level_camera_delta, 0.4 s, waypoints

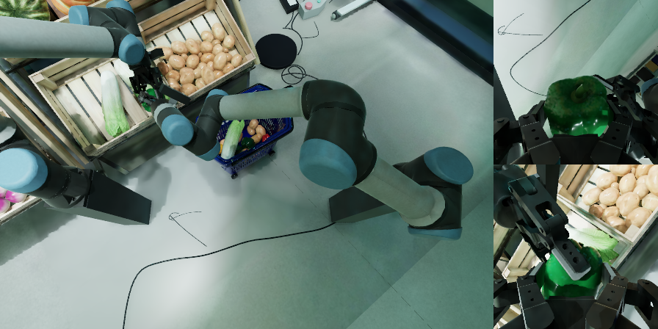R -315 746 500, -48 53 70, 71 70 -4, 64. L -329 753 506, 26 58 -77, 83 -55 -14, 68. Camera 1475, 0 94 33, 100 0 0

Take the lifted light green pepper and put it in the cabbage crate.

R500501500500500500461 L499500500500500501456
